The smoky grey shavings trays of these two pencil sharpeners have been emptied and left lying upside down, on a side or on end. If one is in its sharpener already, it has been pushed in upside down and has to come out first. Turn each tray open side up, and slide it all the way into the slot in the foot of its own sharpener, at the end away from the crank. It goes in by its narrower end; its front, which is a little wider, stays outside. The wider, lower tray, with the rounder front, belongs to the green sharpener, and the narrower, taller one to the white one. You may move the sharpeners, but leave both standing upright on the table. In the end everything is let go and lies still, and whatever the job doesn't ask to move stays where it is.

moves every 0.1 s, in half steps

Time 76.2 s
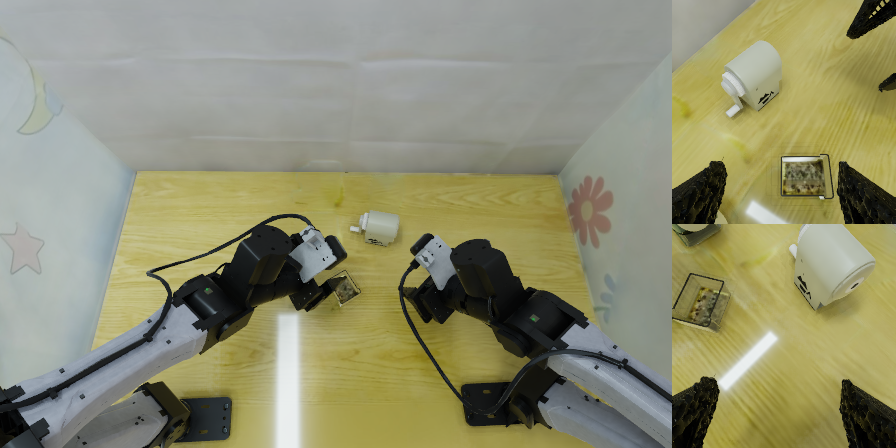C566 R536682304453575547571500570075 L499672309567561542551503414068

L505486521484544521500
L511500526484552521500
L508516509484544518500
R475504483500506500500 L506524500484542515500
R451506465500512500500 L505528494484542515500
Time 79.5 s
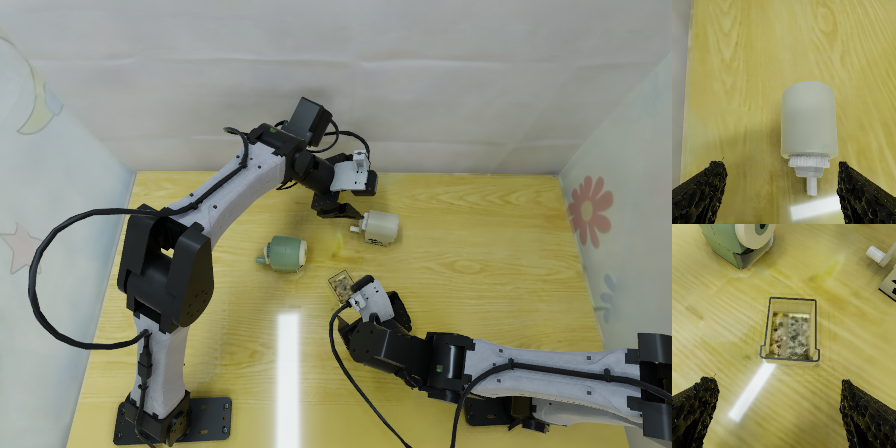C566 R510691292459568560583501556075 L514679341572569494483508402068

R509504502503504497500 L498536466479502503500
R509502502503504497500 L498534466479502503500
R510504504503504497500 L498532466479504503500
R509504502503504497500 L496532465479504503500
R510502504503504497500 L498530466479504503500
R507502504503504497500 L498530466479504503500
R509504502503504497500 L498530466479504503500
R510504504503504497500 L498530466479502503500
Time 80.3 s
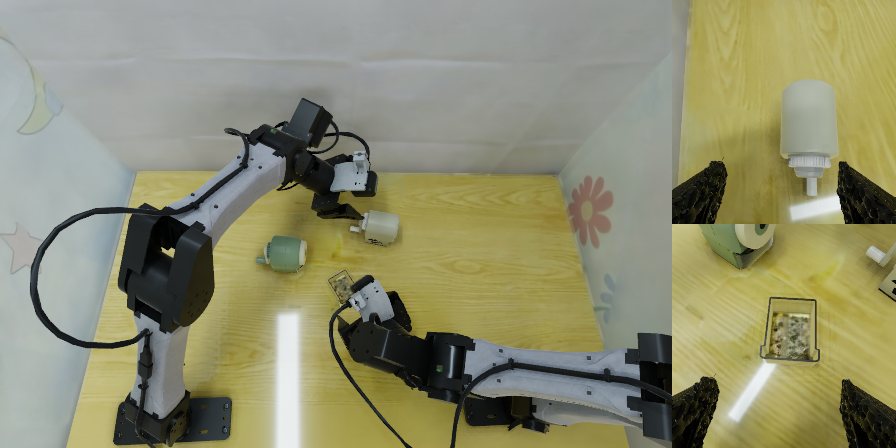C566 R510691292459568560583501556075 L514680341572569493483508402068

R510504504503504497500 L498530466479502503500
R509504502503504497500 L497530468480502504500
R509504502503504497500 L495530469480502504500
R509504502503504497500 L495528469480502504500
R509504502503504497500 L495528469480502504500
R509504502503504497500 L495528469480502504500
R509504502503504497500 L494530471480502504500
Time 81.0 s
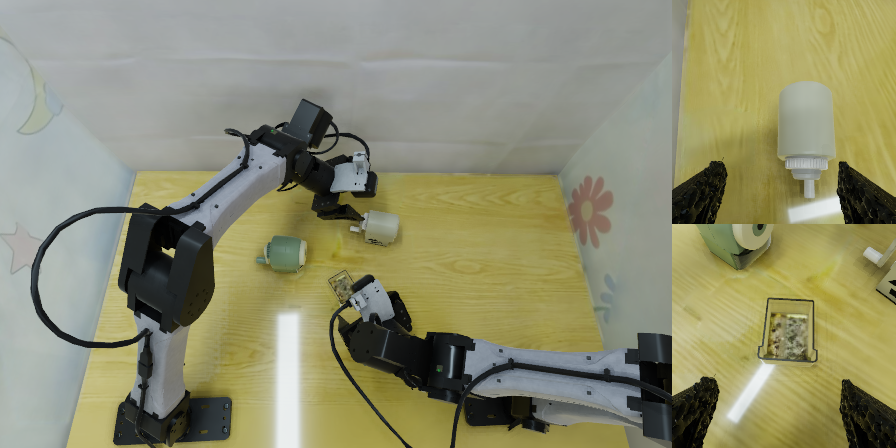C566 R510691292459568561583501555075 L514680341572569492483507402068

R507504504 L494530471480502504500
R506504502 L496526475483502504500
R504504501 L494522476485502505500
R503502500 L496518478486500504500
R503502500 L496518478488500505500
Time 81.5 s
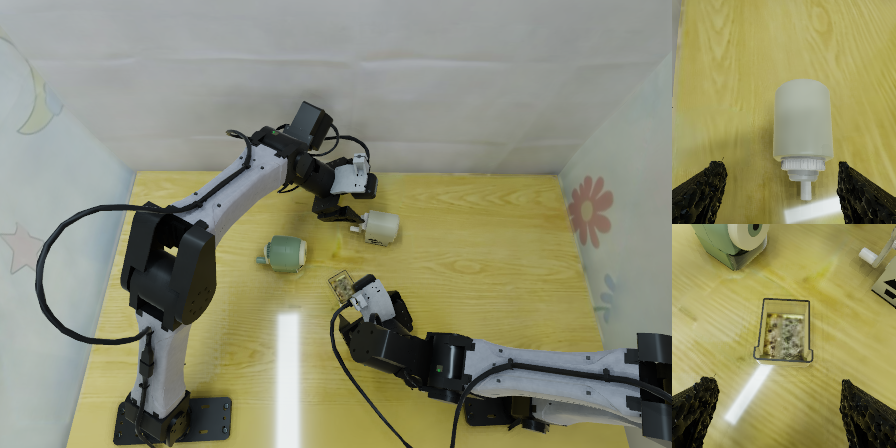C566 R511691293460568562584500555075 L515682340572568491482505402068

R501504499 L496516478488500505500
R501504499 L495516479488502505500
R503502500 L496514480489502503500
L496514480489502503500
L496514480489500503500
L496514480489500503500
L496514480489502503500
L496514480489502503500
L496514480489502503500
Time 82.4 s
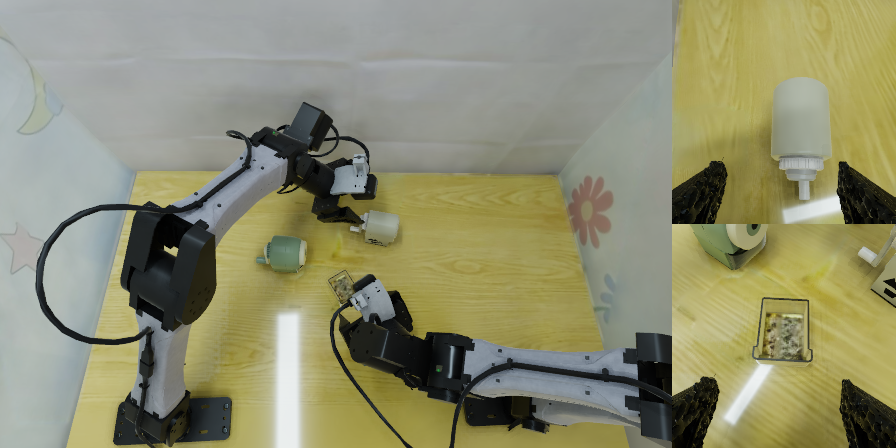C566 R511692293460568562584500554075 L514682340572569490482505402068

L496514480489502503500
L496514480489500503500
L497512482489500503500
L498510485492500503500
L498508487493500502500
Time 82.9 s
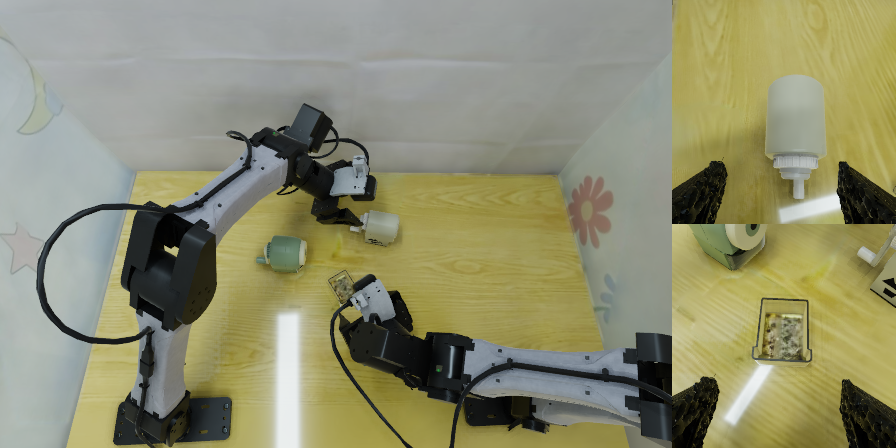C566 R511692293460568562584500554075 L514683339572569489482503402068

L499508489493500502500
L499508489493500502500
R490516515506502502500 L514526481491502495511
R478532531513504506500 L531544471489502488511
R470542540518504510500 L542554471489502485506
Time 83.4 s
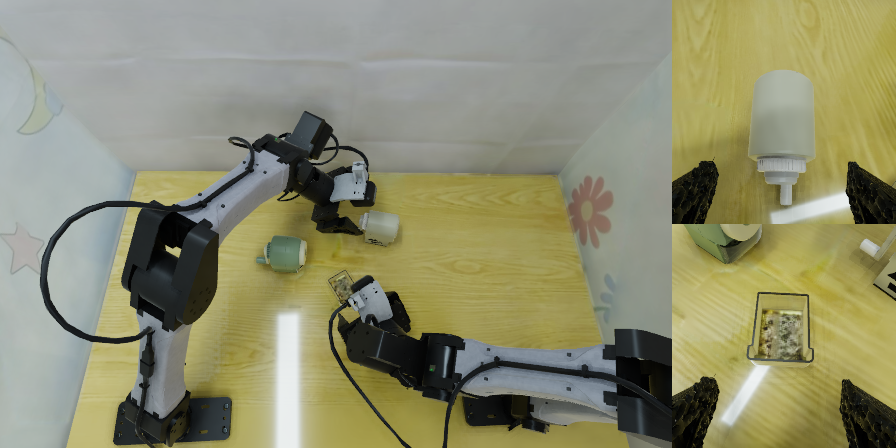C566 R511697294463568564585497553075 L515687336572567485482497402078

R464532546521504516500 L551550481495502482500
R462506543520502520500 L548530497500500482500
R458492538520500523500 L540516503503500481500
R469488529517500517500 L529506507503500484500
R476490521512500513500 L524502506502500489500
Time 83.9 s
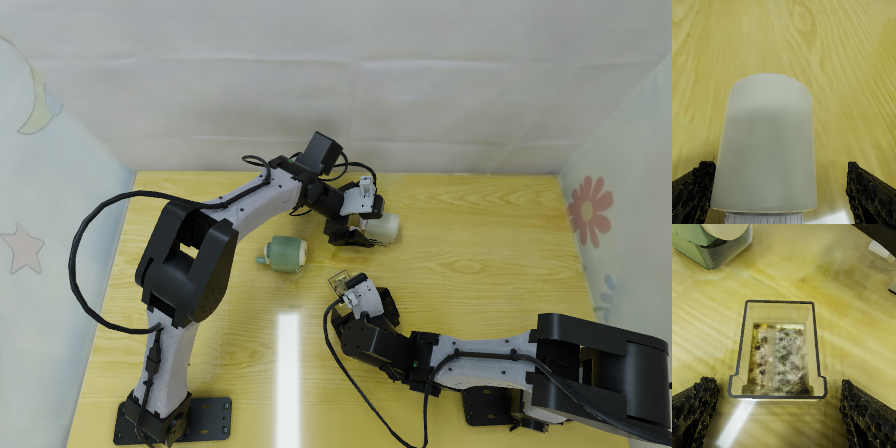C566 R507702299461560569586498550075 L521694334577561483481496402078

R484490515509498508500 L519502503502500491500
R489490512507498507500 L513502501
R491492510506498505500 L511500499
R494494510504498504500 L510502498
R495494509506498502460 L507502498
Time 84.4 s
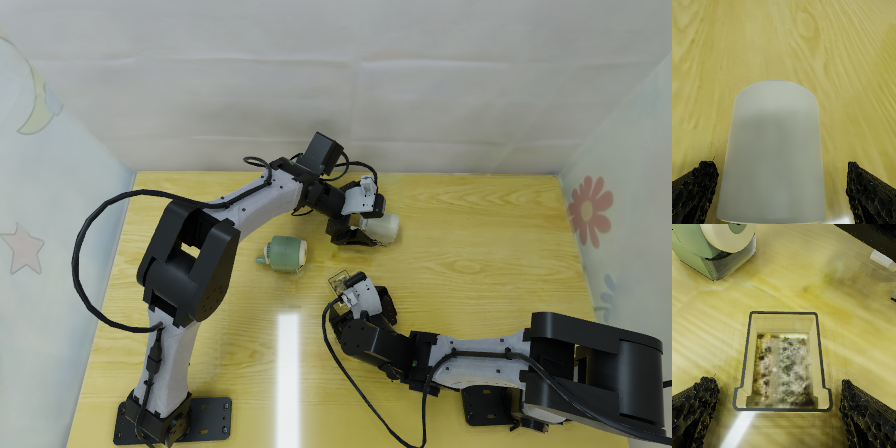C566 R506701300459558570586499550066 L522694334578560483481497402078

R495496509504498501460 L507502498
R495496506504498501460 L507502498
R495496506504498501460 L508502497
R495496506504498501460 L507502498
R495496506504498501460 L507502498
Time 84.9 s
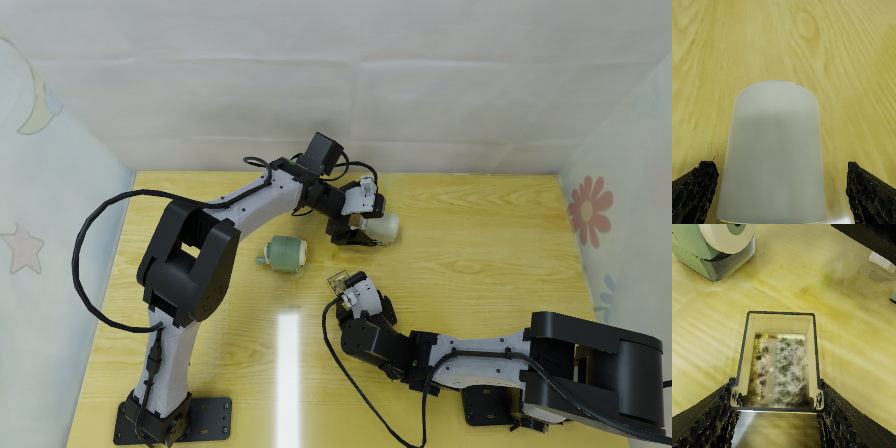C566 R506701300459558570586499550046 L522694334578560483481497402078

R495496506 L508502497
R495496506 L507502498
R495496506 L507502498
R495496506 L507502498
R502470504 L507502498
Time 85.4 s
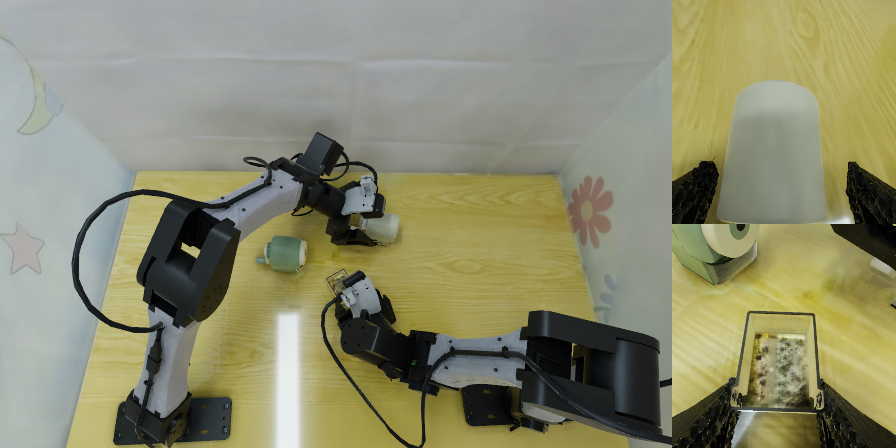C566 R506701301459557571586498551046 L522694334579560483481497402078

R507444501499496501490 L507502498
R534436501491486498490 L505502497
R559440499485476492490 L505502497
R562474491481472486490
R569508476476462476490
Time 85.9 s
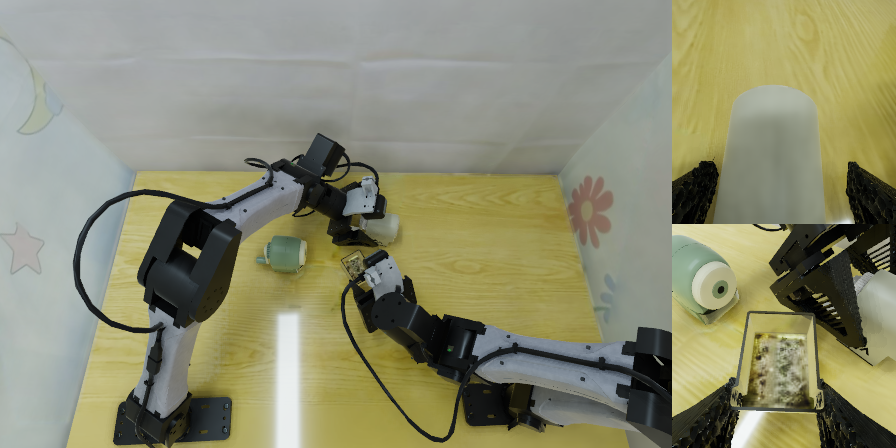C566 R514687306455555570584501554046 L523694334579559483481497402078

R572524467471454472490
R570524466474454475490
R570518463476452479490
R568522459475448480490
R571524459473448482490
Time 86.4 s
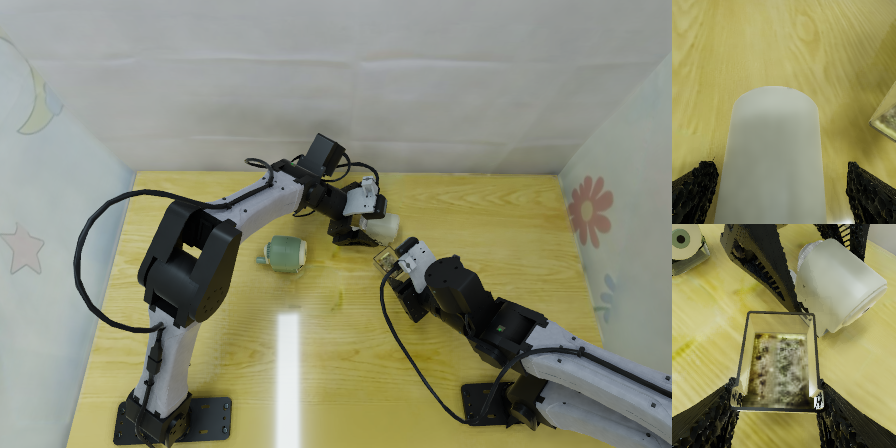C566 R531687309453566558576496565046 L523694334579559483481497402078

R569522462477446487490
R563520462478442491490
R559514467483442498490
R523502462486448504490
R507492480495448517490
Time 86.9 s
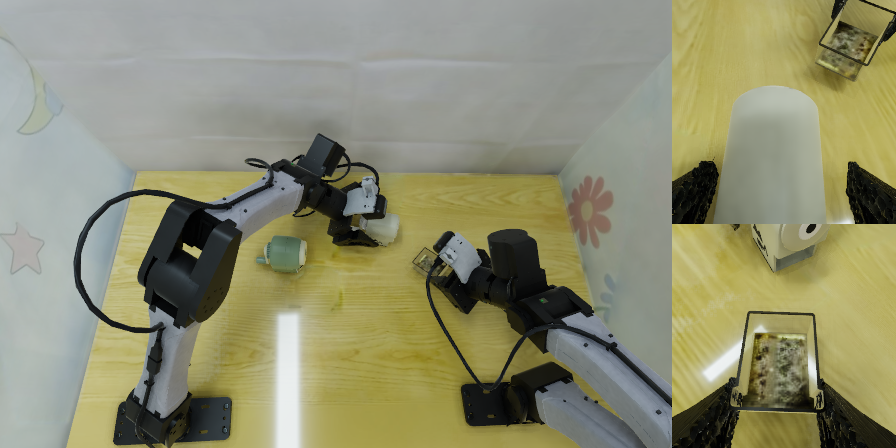C566 R549693310452576544564496577046 L523694334579559483481497402078

R504486504502450528490
R521484524505458534490
R508480539512458540490
R489476546518458546490
R480474549521462545490
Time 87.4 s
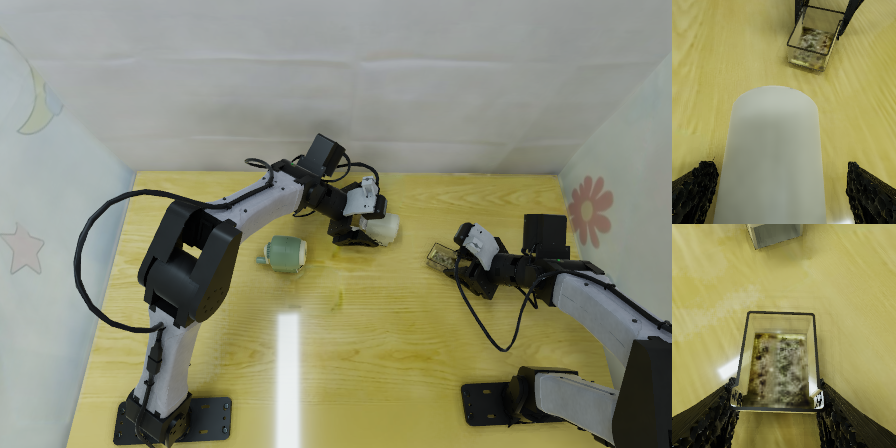C566 R558699317438570534553506585046 L523694334579559483481497402078

R459470544522470538490 L500500500500500500460
R444464536522476530490 L500500500499500501460
R439466526516482525490 L500500500500500500460
R440470519510486522490 L499500499499500501460
R447472514504490522490 L499500499499500501460
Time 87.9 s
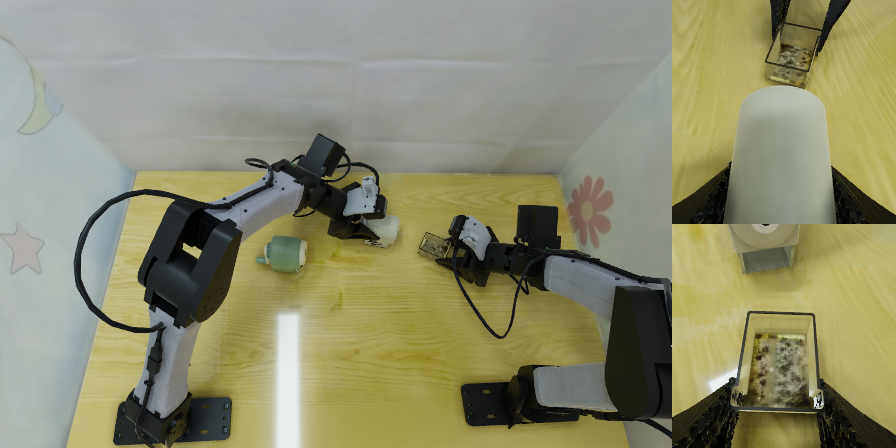C566 R554700323431563535545500589047 L523694334579559483481498402048

R453474511501492520490 L499500499499500501460
R456476507498494520490
R456478504497494519490
R459478504495494517490
R466480499494494516490
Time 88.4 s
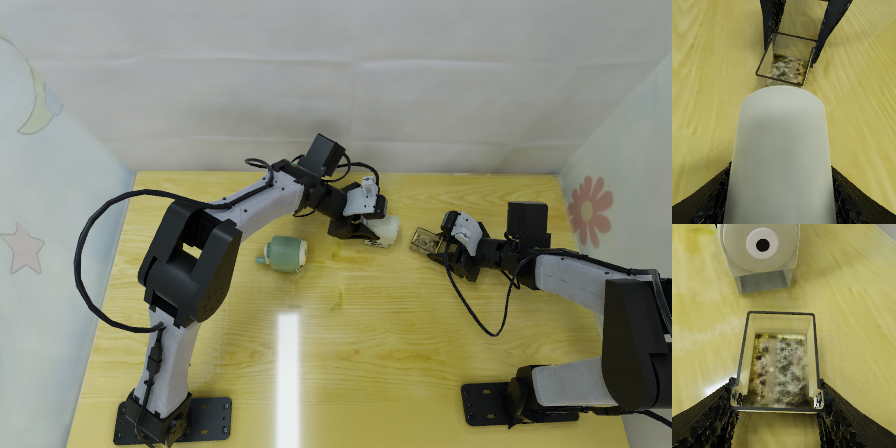C566 R550700325429561535544500590047 L523694334579559483481498402048

R473480497495494514490
R476478497495494514490
R476478497495494514490
R477480496495494514490 L500502503
R477480496497494513490 L500504503
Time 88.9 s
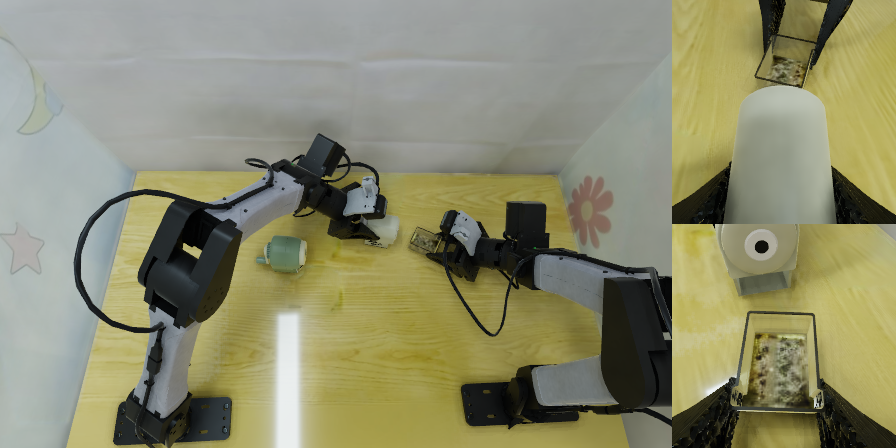C566 R550700326429560536545500589047 L523694334579559483481498402048

R477480496497494513490 L500506503
R476480494495494514490 L500504503
R477480493494494513490 L500504503
R477480493494494513490 L500504503
R477482493494494513490 L500506503
R477482493494494513490 L500504503
R477480493494494513490 L500504503
R477480493494492513490 L500504503
R477480493495492512490 L500504503
R477480493495492512490 L500504503
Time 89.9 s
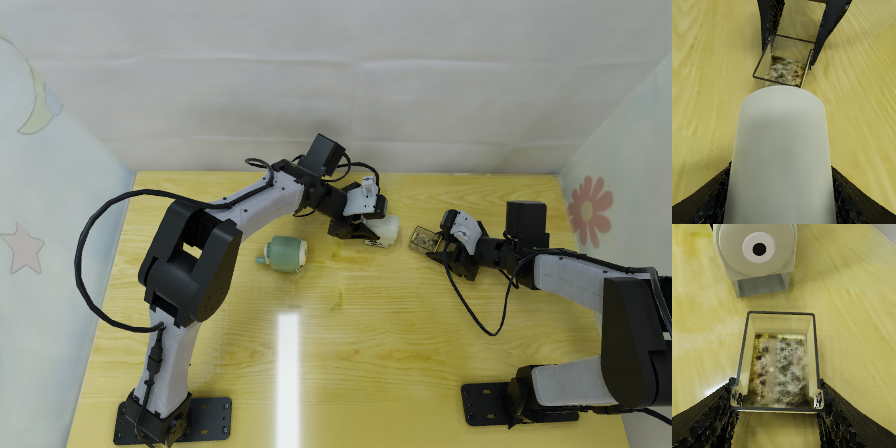C566 R550699326429560536545500589047 L523694334579558483481498402048

R477480493494494513490 L499504501
R477480493494494513490 L499504501
R477480493495492512490 L499506501
R477482493495492512490 L499504501
R477480493495492512490 L499504501
R477482493494494513490 L499504501
R477480493494494513490 L499504501
R477480493495492512490 L499504501
R477480493495492512490 L499504501
R477482493495492512490 L499504501
R477482493495492512490 L497504500
R477480493495492512490 L497504500
R477480493495494512490 L497504500
R477480493494494513490 L497504500
R477482493495492512490 L497504500
R477480493495492512490 L497504500
R477480493495492512490 L499504499
R477480493495492512490 L497504500
R476484494496492510490 L497504500
R471488496498492509490 L497504500
R473492497498490506490 L497504500
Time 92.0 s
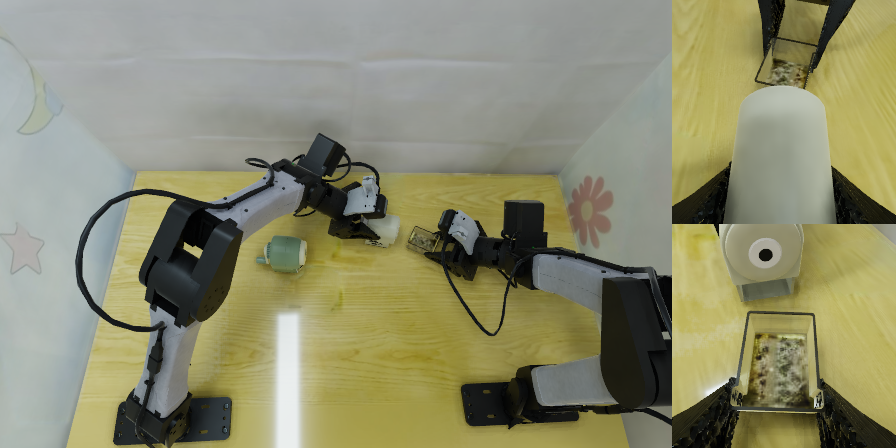C566 R548699326428560535543500590047 L523694334579558483481498402048

R477496501496492504490 L497504500
R482494505499494504490 L497504500
R483494504500494503490 L499504499
R486492501500494503490 L497504500
R486490501500496503490 L497504500
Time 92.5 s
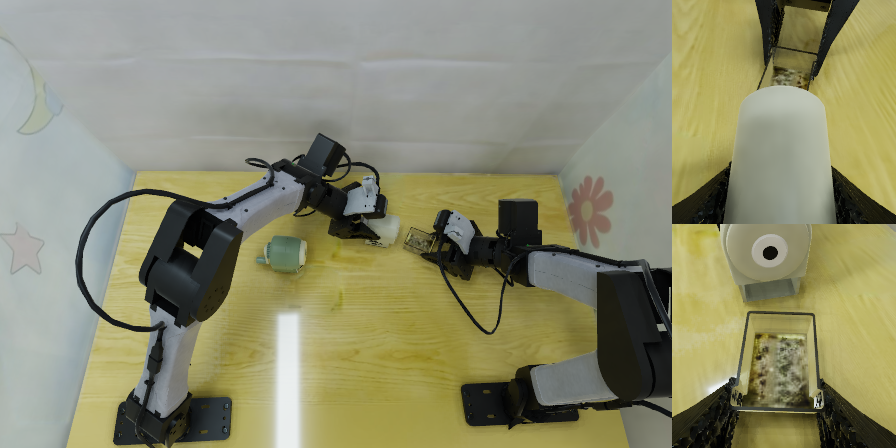C566 R547701326428561533542501591047 L523694334579558483481498402048

R487488502500496506490
R486488501500496506490 L499504499
R487488502500496506490 L499504499
R487488502500496506490 L499504499
R487488502500496506490 L499504499
R487488499500496506490 L499504499
R487488502500496506490 L499504499
R489490501500496506490 L499504499
R489488501500496506490 L499504499
R489490501500496506490 L499504499
R490490499500496506490 L499504499
R490490499500496506490 L499504499
R490490499500496506490 L499504499
R489490501500496506490 L499504499
R490490499500496506490 L499504499
R490490499500496506490 L499504499
R490490499499496504490 L499504499
R490490499499496504490 L499504499
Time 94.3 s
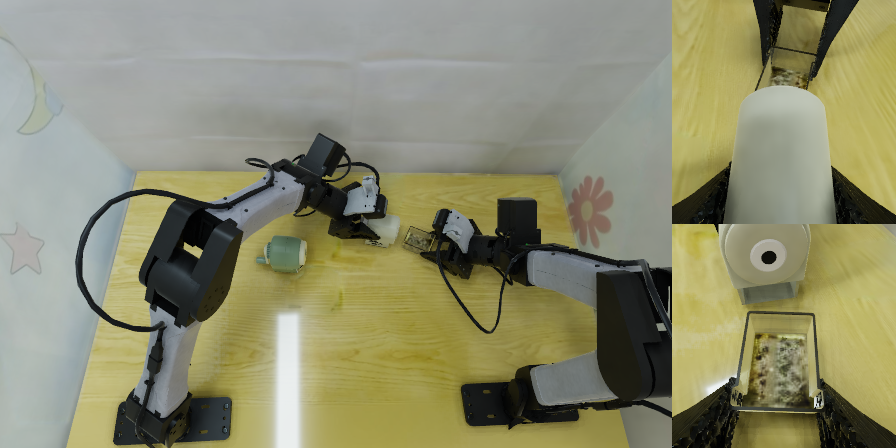C566 R547700327428561533542500591047 L523694334579558483481498402049

R491492498499496504490 L499504499
R491494495498496506490 L499504499
R493496493498496506490 L499504499
R493496493498496506490 L499504499
R493494493498496506490 L499504499
R493494493498496506490 L499504499
R493494493498496506490 L499504499
R488496495498496506490 L501500501500500500490
R486500495496494504490 L503498503500500497490
R481502497495494506490 L503498503
R479502497496492504490 L503498503
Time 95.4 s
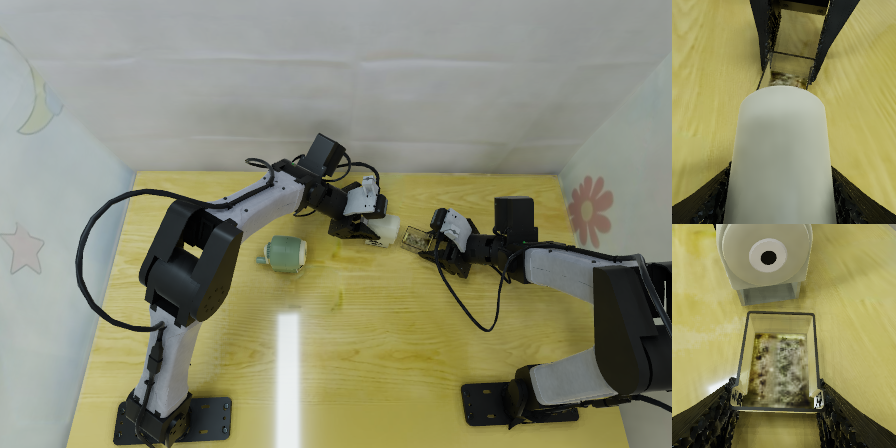C566 R546701327428561532541501591046 L523694334579558483481498402049

R479498500496492504490
R480500498496492504490 L503498503
R481500497496494504490
R481502494496494504490
R483502493496494504490
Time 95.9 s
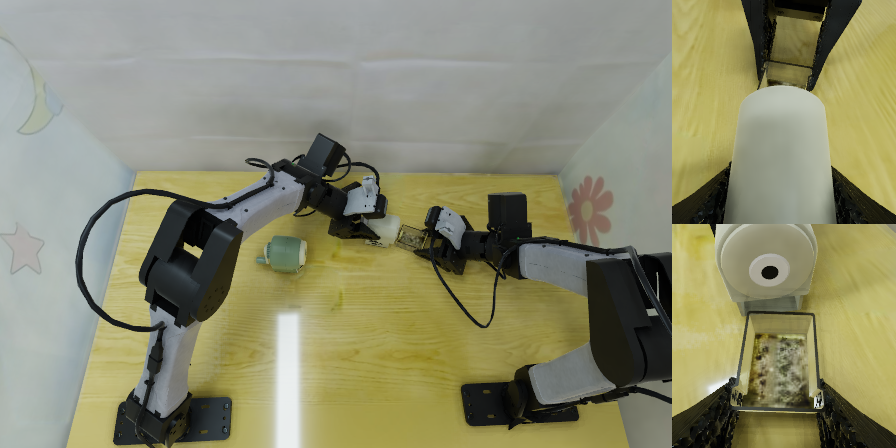C566 R543701328427561530538500593046 L523694334579558483481498402049

R483500493496494504490
R486498495496494504490
R486494498497494503490
R486490501499496504490
R486488501499496504490
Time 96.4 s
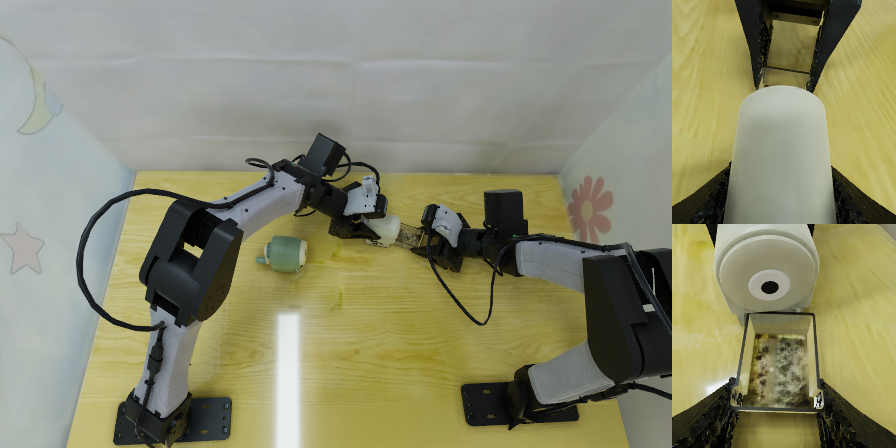C566 R542701329426560529536499593046 L523694334580558483481498402049

R487488502499496504490
R488486505502496504490
R485486502500494506490
R483486501500494506490
R480488496499492504490
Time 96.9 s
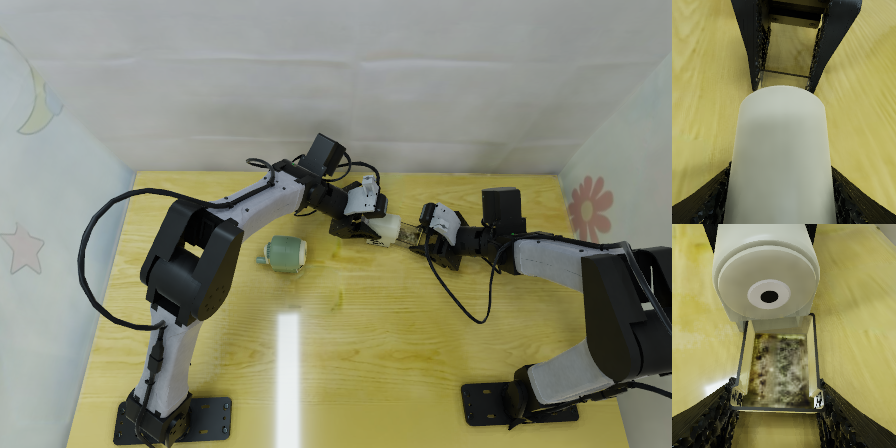C566 R541700330426561529535498594046 L524694334580557483481498402049

R480490490498492506490
R481492486498492506490
R480494480495492506490
R476496473495490506490
R470496465495488506490
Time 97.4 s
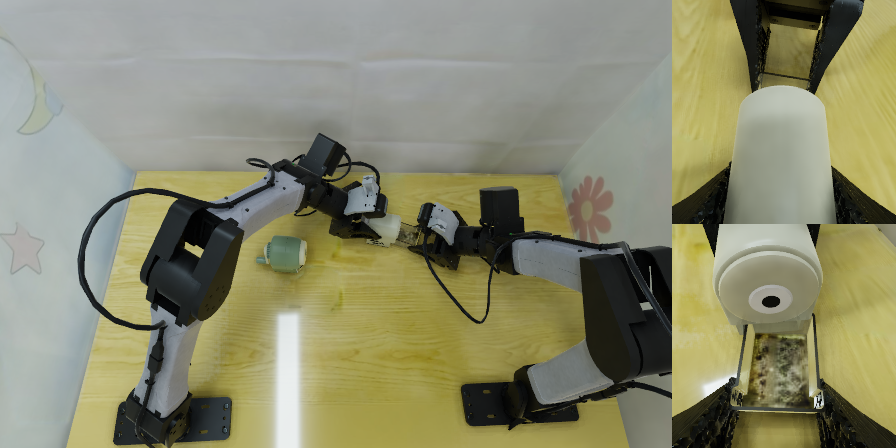C566 R540700330426561529535497594046 L524694334580557483481498402049

R467496465493486507490
R464496468493484507490
R472496465493486507490
R479496460493488507490
R482496460492488509490
R483496458492488509490
R478496462493488507490
R471496466493486507490
R466496469493484507490
R460496473493482507490
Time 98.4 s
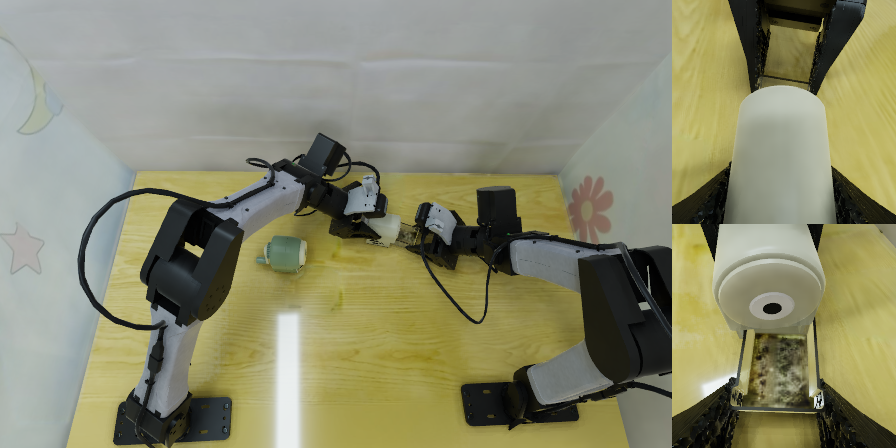C566 R539700330427561530535497594046 L524694334580557483481498402049

R462496474495478509490
R462496474494476510490
R462496477495472512490 L503498497
R462496477494470513490 L504498493
R464496474494472513490 L506498490
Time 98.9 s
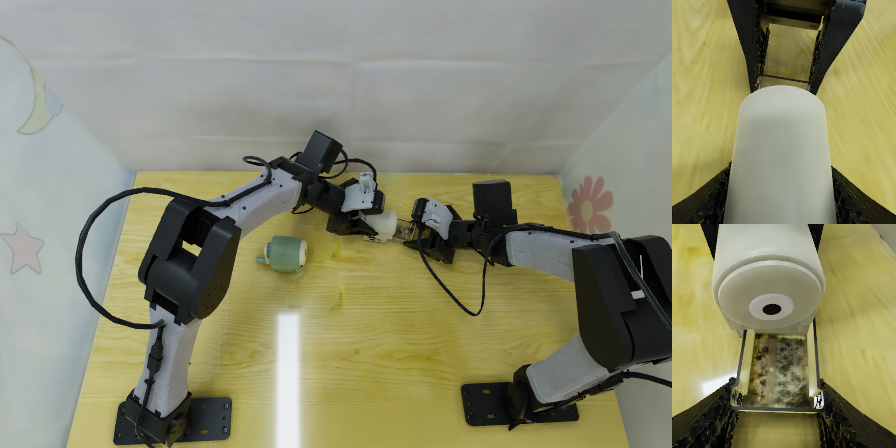C566 R538701333426561527532496595046 L522694337580558485483498401049

R464496471494472513490 L510498485497506497490
R464496474494472513490 L513498482497506497490
R464496474494472513490 L514498481498506496490
R466496469494474513490 L516498479498508496490
R468496466492478512490 L518498473498508496490
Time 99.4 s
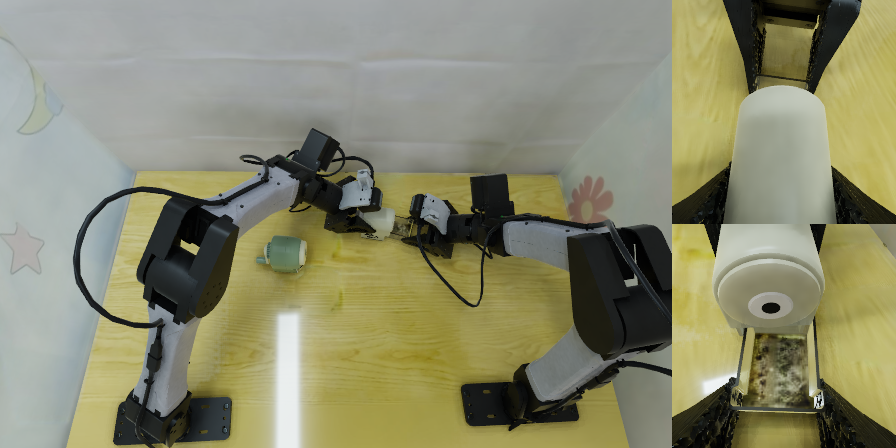C566 R537701335424561524527496596046 L521694338580559486484498401049

R470496465492480512490 L518498473497508497490
R470496465492480512490 L520498472498510496490
R468496464492480512490 L518498473498510496490
R468496464492480512490 L518498473498510496490
R468496464492480512490 L521498473498510496490
R470496465492480512490 L520498475498510496490
R468496464492480512490 L520498475498510496490
R468496464492480512490 L520498475498510496490
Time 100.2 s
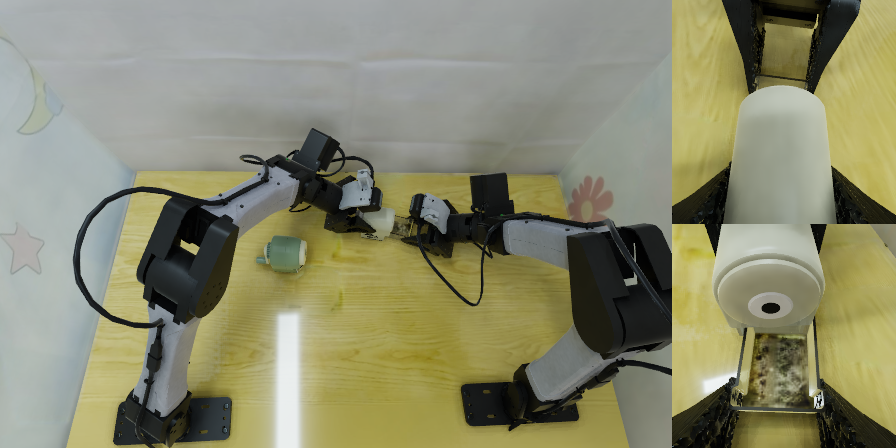C566 R537701335424561523527496596046 L521694338580559486485498401049

R468496464492480512490 L520498475498510496490
R468496464492482512490 L520498475498510496490
R468496464494482513490 L520498475498510496490
R500500500500500500490 L500500500500500500490
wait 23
R497500497 L497500503
R497500495499498501490 L495500506
R495500490497496503490 L496500504
R494500486496494504490 L496500504
R495498482496492504490 L496500504
R492498476493492505490 L496500504
R491498474492490506490 L495500503
R491498471491488508490 L496500504
R491498471491488508490 L496500504
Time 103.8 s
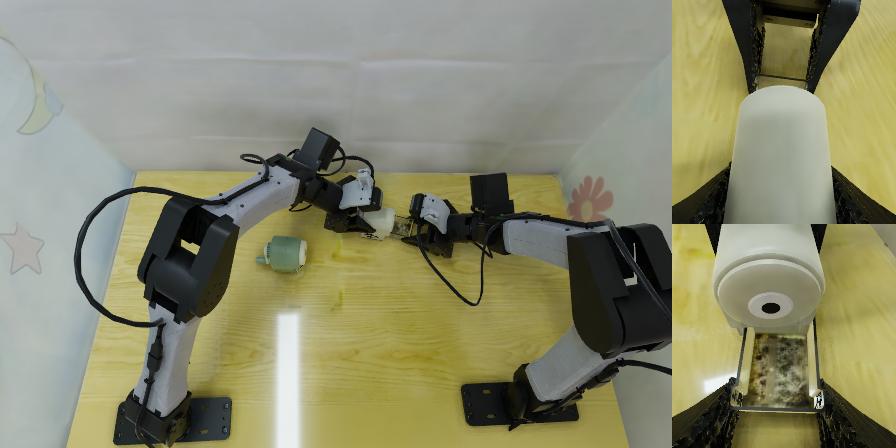C566 R537701335424561523527497596047 L521694338579559486484498401049

R490498472493488507490 L496500504
R490498472493490507490 L495500503
R490498472493490507490 L495500503
R491498471492490506490 L496500504
R491498471493490507490 L496500504
R491498471491490508490 L496500504
R491498471493490507490 L495500503
R491498471493490507490 L495500503
R491498471492490506490 L495500503
R491498471491490508490 L495500503
R491498471493490507490 L495500503
R490498472493490507490
R490498469491490508490
R491498471491490508490
R490498467491488508490
R489498464489488509490
R488496462488486511490
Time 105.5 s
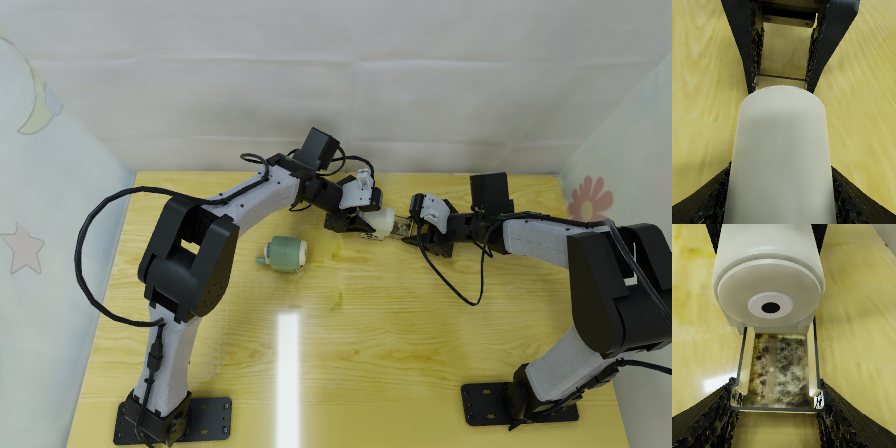C566 R537701335424561523527496596047 L521694338579559486484498401049

R488496460488486511490
R486496458487486512490
R488494457487486512490
R488494457487486512490
R488494457487486512490
R488494457487486512490
R488496457487486512490
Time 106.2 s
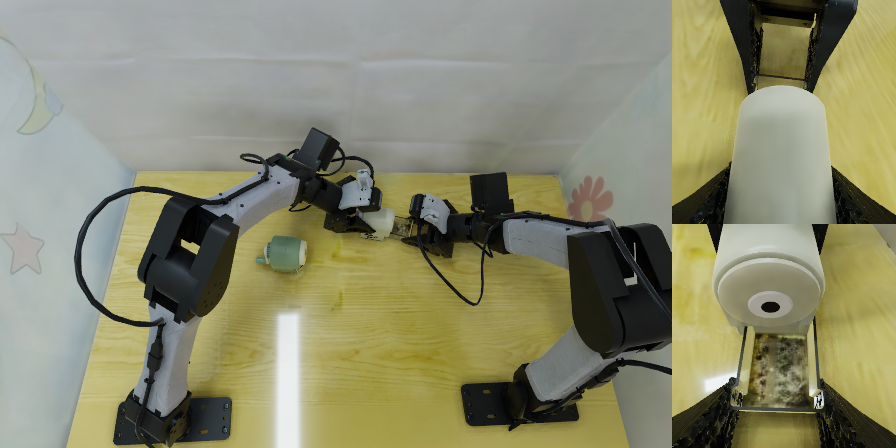C566 R537701334424561522526497597047 L521694338579559485483498401049

R488496460487486512490
R488496460487486512490
R488494462489488512490
R488496462489488512490
R488496462489488512490
R488496462489488512490
R488496462489488512490
R488496462489488512490
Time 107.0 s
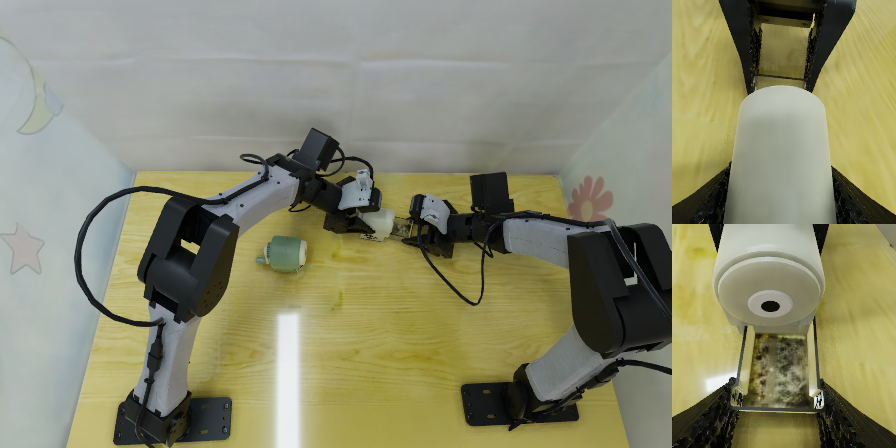C566 R537701334424561522525497597047 L521694337580558485483497402049

R488496462489488512490
R488496465489488512490 L500502503
R488496468491490510490 L500500506
R487496470491490510490 L501500508
R488496471491490510490 L501500508
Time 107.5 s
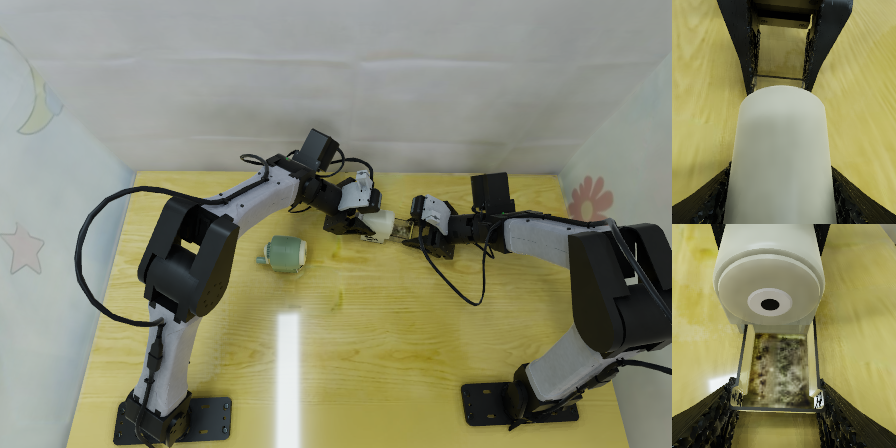C566 R537701333423561520524498597047 L521694336580558483482496402049

R488496471491490510490 L501500508
R487496472492492509490 L501500508504496501490
R487496472492492509490 L501502511504496501490
R487496472492492509490 L501502511504496501490
R487496472492492509490 L501500511504496501490
R487496472492492509490 L501500511504496501490
R487496472492492509490 L501500511504496501490
R487496475492492509490 L501500511504496501490
R489496474492492509490 L501500511504496501490
R487496475492492509490 L501500511504496501490
R487496475492492509490 L501500511504496501490
R487496475492492509490 L501500511504496501490
R502494470492498509490 L500502506501498501490
R518494468492502509490 L500504500500500500490
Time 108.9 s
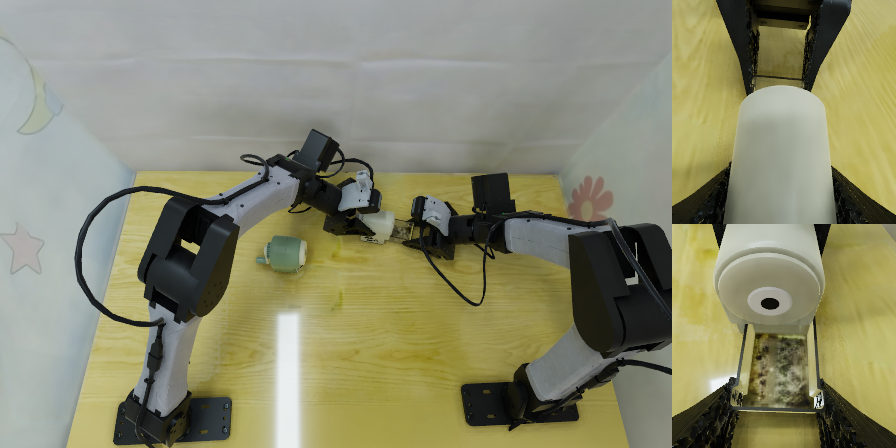C566 R537701332422560519524500597047 L521694335580557482482495402049

R533494457491510508490 L500504500
R544494456492516503490 L498504509
R553488459496528499490 L493504520506496502490
R560484465500538497490 L488506532510492504490
R561480482505544494490 L486506533512492505490
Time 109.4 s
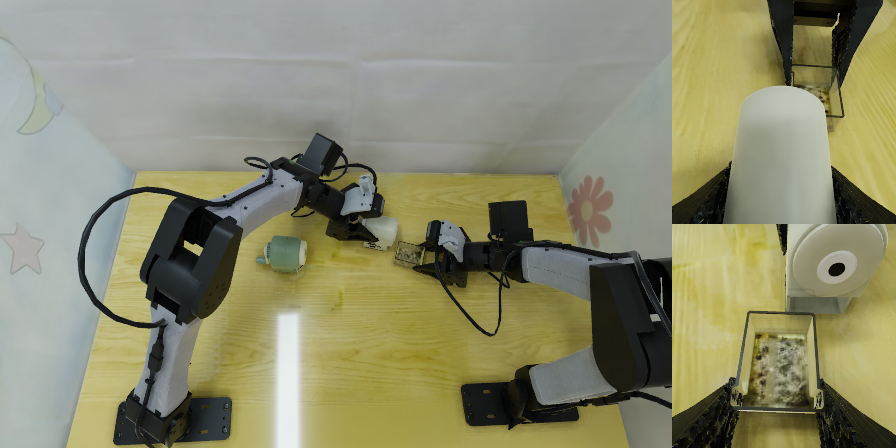C566 R542700317420557519527506596047 L522694333580555479479492402049

R567476514512552489490 L489506528510494504490
R558480540513546488490 L489506522507496504490
R549488557513540488490 L490506520507496504490
R544494565512534487490 L490506520507496504490
R538500569510530485490 L490506520507496504490
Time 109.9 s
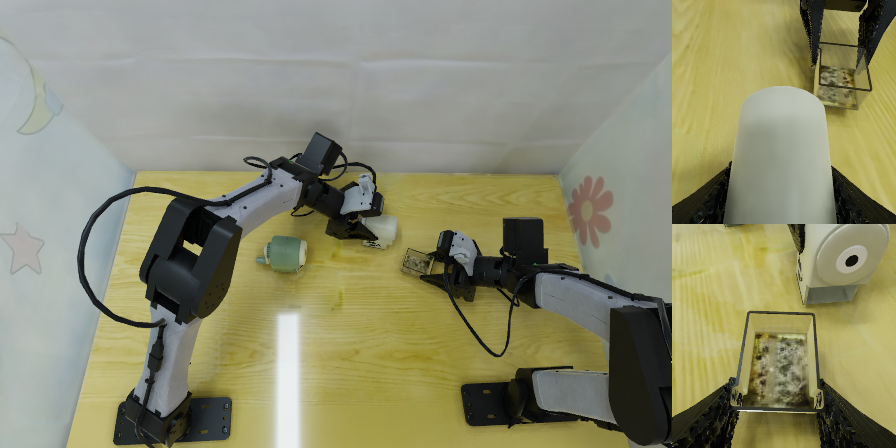C566 R544697313420555525534506594047 L522694333580556479480493402049

R531502570509526484490 L490506520507496504490
R524504578509524484490 L490506520507496504490
R520502582509522484490 L491506519507496504490
R519498584512522484490 L491504516504496504490
R518496580513522485490 L494504510
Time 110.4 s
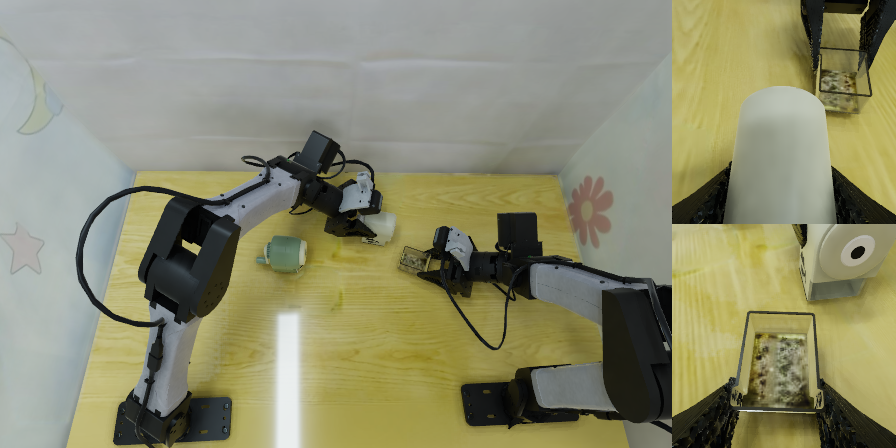C566 R543699315420556522533509594047 L521694335581556482481495402049

R519498578513522485490 L495504506
R520498577513522485490 L496504504
R519496578513522485490 L496504504
R518494580513522485490 L497504503
R520494577513524485490 L497504503
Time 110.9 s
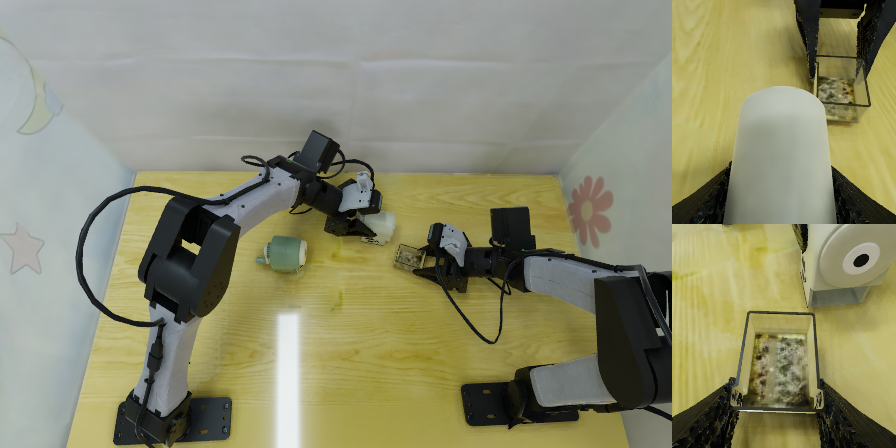C566 R541699317420556520530510595047 L521694335581557482482495402049

R524496572513524485490 L497504503
R528496568513526485490 L497504503
R528496568513526485490 L497504503
R528496568513526485490 L497504503
R528496568513526485490 L497504503
R528496568513526485490 L497504503
R528496568513526485490 L497504503
R526498564513524485490 L497504503
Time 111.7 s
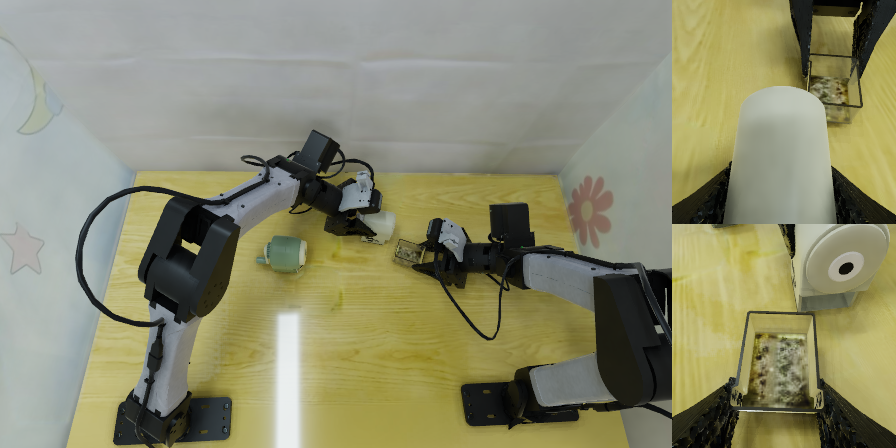C566 R541699320421557523532508594047 L521694336580557483482495402049

R526500552510520485490
R522504538508516488490
R519506530505514488490
R520508526505514488490
R518506524506512490490
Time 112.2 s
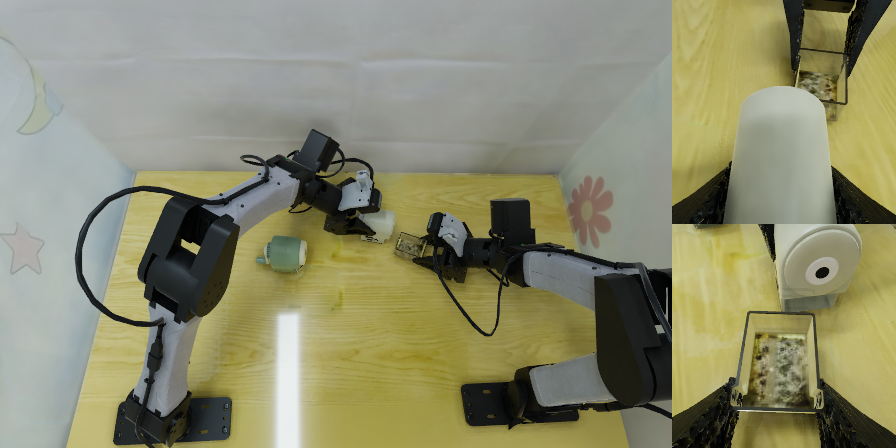C566 R542698322422557526535506593047 L521694336580557483482496402049

R518506524505512491490
R517506523505512491490
R517506523505512491490
R517506523505512491490
R517506523505512491490
R517508523505510491490
R518508522505510491490
